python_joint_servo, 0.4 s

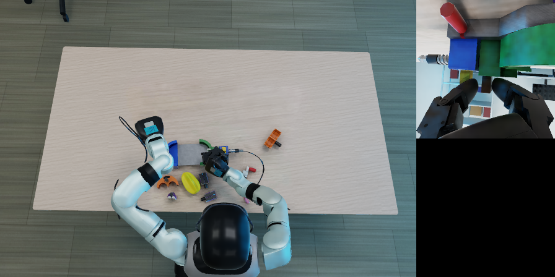R joints -58 -19 89 38 -91 36 -18, 355 16 82, 87 -11 -48, 9 99 -7, 19, tips -10 69 125, -9 95 123, -47 42 56. L joints -111 72 -94 -10 -16 71 -15, 354 231 261, 1 1 -100, 98 18 1, 0, tips 8 78 122, 8 84 125, 46 40 54. Camera 59 57 1200, 30 0 -95, 3 -100 1
right.servo_j([-1.014, -0.323, 1.545, 0.658, -1.584, 0.628, -0.317])
right.gripper.move(0.019)
right.move_thumb(-0.010, 0.069, 0.125)
right.move_index(-0.009, 0.095, 0.123)
right.move_middle(-0.047, 0.042, 0.056)
left.servo_j([-1.945, 1.263, -1.649, -0.182, -0.272, 1.236, -0.268])
left.gripper.move(0.000)
left.move_thumb(0.008, 0.078, 0.122)
left.move_index(0.008, 0.084, 0.125)
left.move_middle(0.046, 0.040, 0.054)

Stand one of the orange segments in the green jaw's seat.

right.servo_j([-1.055, -0.423, 1.566, 0.420, -1.626, 0.646, -0.159])
right.gripper.move(0.027)
right.move_thumb(-0.010, 0.068, 0.125)
right.move_index(-0.010, 0.095, 0.123)
